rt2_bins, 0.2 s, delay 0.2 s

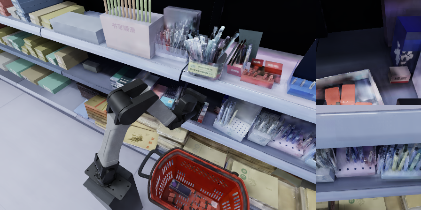R 341 -313 811, 76 -3 -65, -2 -100 2, 73. L 484 132 622, 93 -15 -34, -16 -99 -1, 19. Camera -102 -9 1287, 57 37 -73, 53 -85 -1

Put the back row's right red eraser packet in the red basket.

0 128 128 128 128 128 128 2 124 129 129 127 126 128 232
